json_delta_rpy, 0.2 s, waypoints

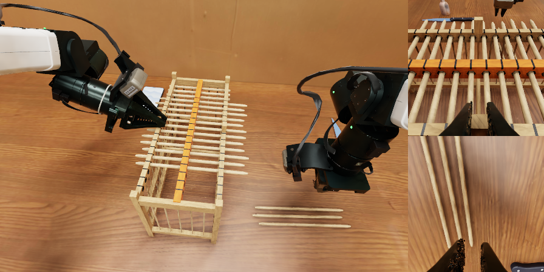R 275 -262 106, 6 -3 -100, 100 -2 6, 14. L 351 80 187, -4 -91 -42, -100 4 0, 12. Camera 23 -31 523, 66 3 -75, 7 -100 2

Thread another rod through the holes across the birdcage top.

{"right": {"position": {"x": -6.1, "y": -55.6, "z": -35.0}, "rotation": {"roll": 1.0, "pitch": 0.3, "yaw": -0.9}, "grip": 0.14}, "left": {"position": {"x": 1.9, "y": -0.3, "z": -5.9}, "rotation": {"roll": 0.2, "pitch": 0.9, "yaw": -0.3}, "grip": 0.00}}
